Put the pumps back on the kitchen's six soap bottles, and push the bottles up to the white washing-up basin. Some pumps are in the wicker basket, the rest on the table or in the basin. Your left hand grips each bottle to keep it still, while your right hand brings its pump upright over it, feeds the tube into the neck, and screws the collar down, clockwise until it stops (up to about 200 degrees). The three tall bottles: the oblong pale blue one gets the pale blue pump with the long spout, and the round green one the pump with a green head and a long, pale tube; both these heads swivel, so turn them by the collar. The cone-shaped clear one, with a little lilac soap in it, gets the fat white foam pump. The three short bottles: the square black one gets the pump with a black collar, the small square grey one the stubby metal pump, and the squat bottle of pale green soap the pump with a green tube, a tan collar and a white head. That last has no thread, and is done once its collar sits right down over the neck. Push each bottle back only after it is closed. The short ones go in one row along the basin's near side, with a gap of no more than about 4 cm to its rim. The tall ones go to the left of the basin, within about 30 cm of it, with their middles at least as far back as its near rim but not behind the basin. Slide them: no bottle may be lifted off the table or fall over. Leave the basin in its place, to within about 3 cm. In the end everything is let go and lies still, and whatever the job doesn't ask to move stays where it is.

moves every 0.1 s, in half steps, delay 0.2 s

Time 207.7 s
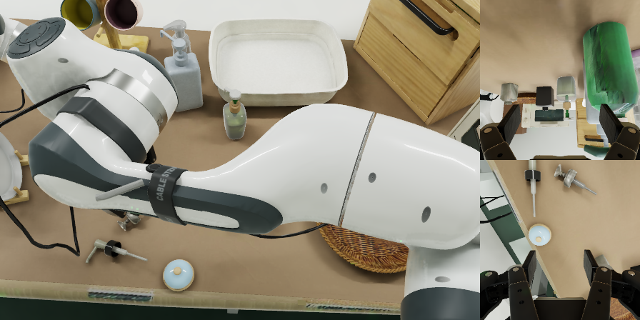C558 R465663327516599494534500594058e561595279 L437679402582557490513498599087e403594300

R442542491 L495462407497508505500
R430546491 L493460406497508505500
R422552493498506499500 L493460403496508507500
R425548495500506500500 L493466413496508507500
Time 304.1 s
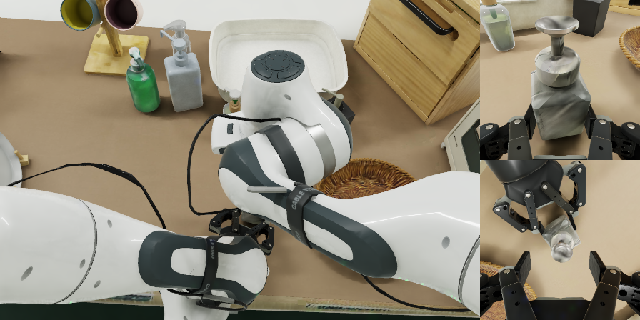C558 R519682342501600499432501573060e584579248 L519706343536543583592499460053e428585271

R490542505 L503498502
R489538507 L503498502
R487534509 L503498502
R487532509 L503498502
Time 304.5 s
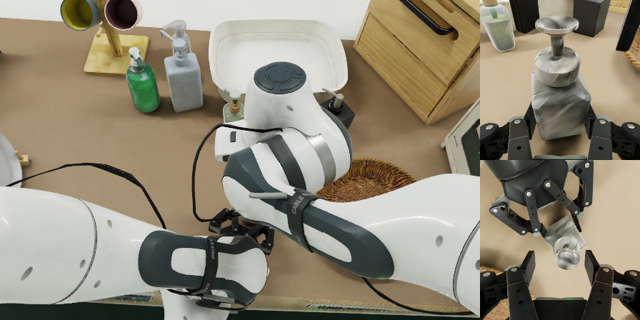C558 R520687341500600499432501573060e584579249 L519706343536543583592499461053e428585271

R487528509
R489526510
R489524510
R489520510
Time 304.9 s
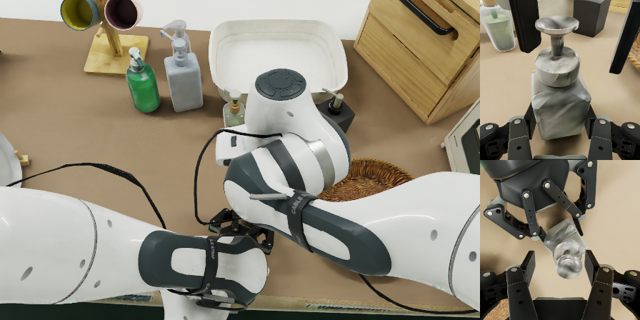C558 R519690341499600498432501573060e584579250 L519705343536542583592499461053e428585271

R489516510
R488512511504498498460
R488510511504498498460
R489508507503500499460
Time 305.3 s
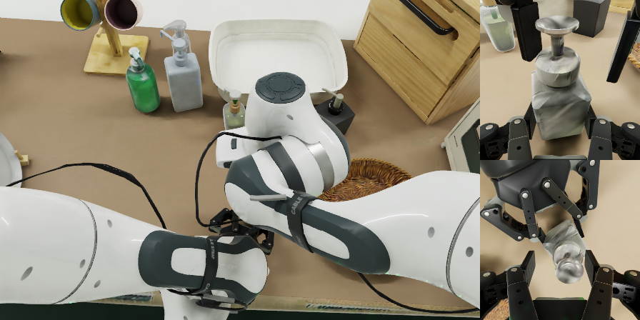C558 R519691341500600499431501572059e584579251 L519705344536542583592499460053e428585271

R493506503500500500460
R497506501498500499466 L500498504
R497506501498500499466 L500498504
R497506501498500499466 L500498504
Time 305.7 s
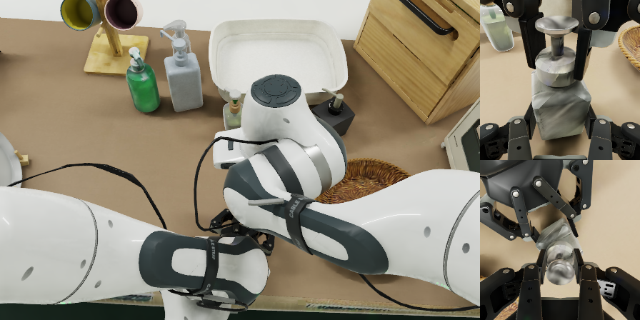C558 R518692342500600501431499572034e584579252 L520706343536543583592500460053e428585271

R497504501 L500498504
R496506500 L500498504
R497506501 L500498504
R496506500 L500498504
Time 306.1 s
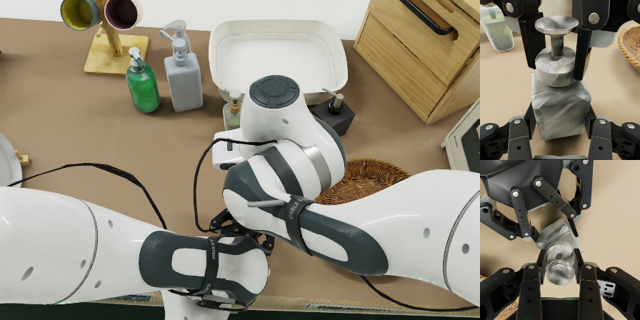C558 R518692343501600501431499572034e584579252 L519706343536543583592500460053e428585271

R497506498
R497506498
R497506498
R497506498
R498506496
R498506496
R498506496
R498506496
R499508494
R499512494
R499512494497534501490 L503498499
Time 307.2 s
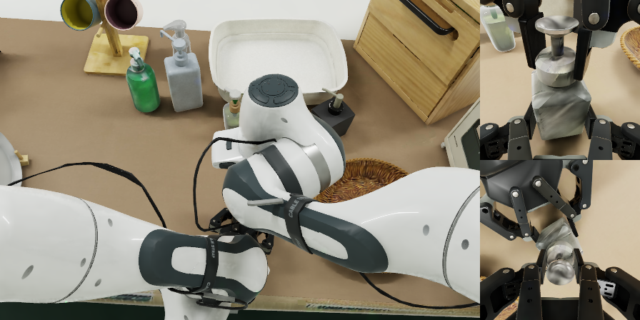C558 R518692343500600501431499572034e584579253 L519706344536543583592500461053e428585271

R499512494497568501490 L503498499
R499512494497594501490 L503498499
R499512494497604501490 L503498499
R499512494496610502490 L503498499
R499510494496612502490 L503498499
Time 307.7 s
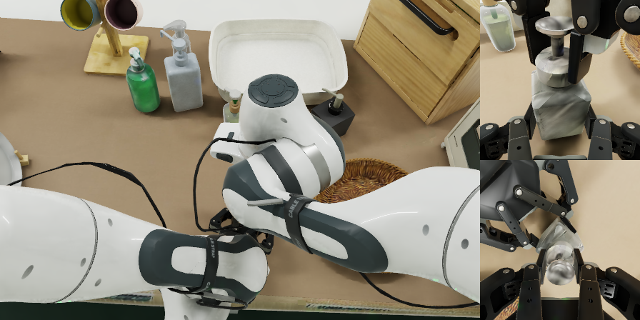C558 R518692343501600502463499593034e584579253 L519706344536543583592500461053e428585271

R499508494498614503490 L503498499
R499506494498614503490 L504498498
R499506494498614503490 L504498498
R499504494498614503490 L504498498
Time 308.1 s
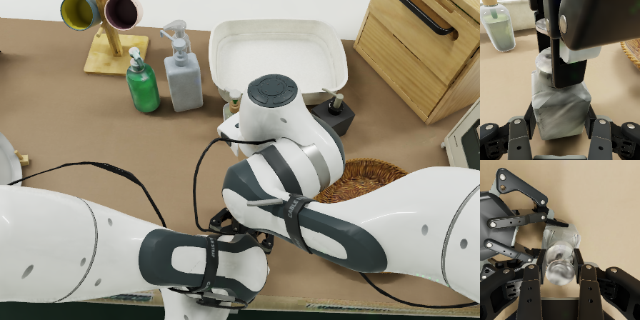C558 R518692343501600502520498598034e584579253 L519706344536543583592499461053e428585271

R497504493498614503490 L500500496
R497504493498614503490 L499502494
R495504492498614503490 L499504494
R495504492498614503490 L499504494
